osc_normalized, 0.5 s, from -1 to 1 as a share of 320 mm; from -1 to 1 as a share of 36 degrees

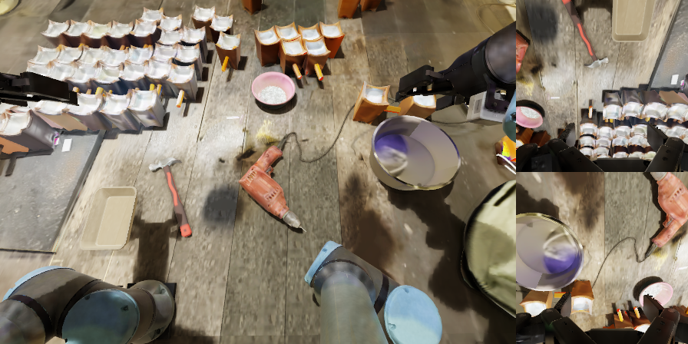R 413 -346 374, 37 7 -93, 12 99 12, 88. L 373 366 434, 50 -2 -87, -1 100 -2, 88. Camera 74 -7 759, 42 0 -91, -1 -100 0

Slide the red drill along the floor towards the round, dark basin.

[0.163, 0.224, -0.232, 0.149, 0.257, -0.287, -1.00, 0.000, 0.000, 0.000, 0.000, 0.000, 0.000, -1.00]
